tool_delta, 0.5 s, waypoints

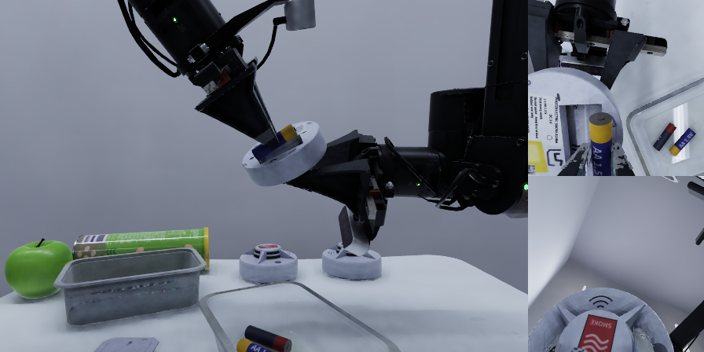R 39 8 390, -99 -3 12, -12 44 -89, 42. L 3 -30 339, 58 76 30, 0 37 -93, 13. Camera 183, 0 4 100, 100 2 0

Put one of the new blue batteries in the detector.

R501500500500501500458 L503498498501501500487
